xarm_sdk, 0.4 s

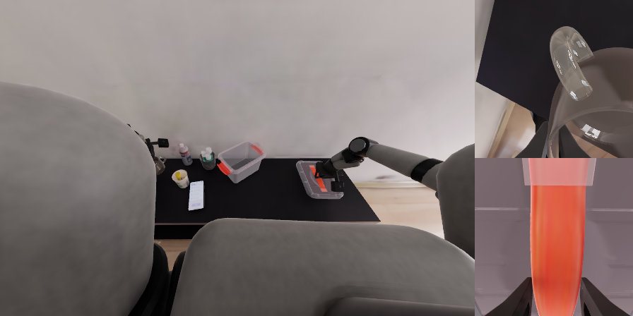R 481 -345 73, 20 1 -98, -2 100 1, 30. L 518 516 132, 23 11 -97, -86 -44 -25, 6. Base. Camera 61 60 623, 70 2 -72, 4 -100 0
right.set_servo_cartesian([480.7, -345.2, 73.4, 179.4, 11.6, -178.9])
right.set_gripper_position(284)
left.set_servo_cartesian([518.4, 515.5, 131.7, -165.3, 0.0, -63.1])
left.set_gripper_position(55)
base.move(0.0, 0.0, 0.0)

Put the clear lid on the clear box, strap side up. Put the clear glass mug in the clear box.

right.set_servo_cartesian([483.7, -329.1, 89.6, 180.1, 11.5, -186.7])
right.set_gripper_position(0)
left.set_servo_cartesian([522.7, 475.9, 150.5, -165.6, 0.2, -63.4])
left.set_gripper_position(0)
